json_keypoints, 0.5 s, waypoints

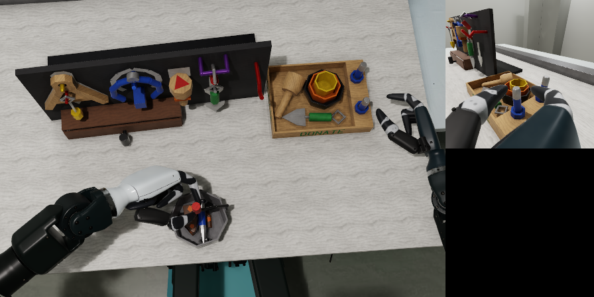R 573 -324 128, 65 76 -1, 76 -65 3, 30, tips -6 68 200, 0 115 198, -12 80 139, -35 88 135, -57 99 133. L 378 64 142, -52 -72 -46, 85 -49 -20, 17, tips -15 89 186, -7 159 172, 5 111 123, 28 117 119, 51 127 115. Camera 150 28 1231, 30 -2 -95, -6 -100 0
{"right": {"points": [494.8, -415.2, 129.1, 553.9, -307.7, 127.4, 592.0, -340.4, 128.8], "thumb": [-6.3, 67.9, 200.1], "index": [0.3, 114.6, 197.7], "middle": [-12.0, 80.3, 138.7], "ring": [-35.0, 88.4, 134.7], "little": [-57.2, 99.3, 133.5]}, "left": {"points": [440.3, 149.8, 197.4, 393.1, 55.0, 138.2, 362.1, 72.8, 145.7], "thumb": [-15.0, 89.4, 186.2], "index": [-6.9, 159.1, 172.3], "middle": [4.9, 110.9, 123.2], "ring": [28.0, 116.9, 118.5], "little": [51.2, 127.1, 114.9]}}

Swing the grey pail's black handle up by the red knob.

{"right": {"points": [494.8, -415.1, 129.0, 552.4, -306.4, 127.4, 593.5, -341.7, 128.9], "thumb": [-6.3, 68.0, 200.1], "index": [0.3, 114.4, 197.7], "ring": [-34.9, 88.4, 134.6]}, "left": {"points": [449.6, 154.6, 195.7, 396.2, 62.6, 139.3, 379.1, 72.0, 143.6], "thumb": [-15.1, 89.2, 186.2], "index": [-6.9, 159.4, 172.3]}}
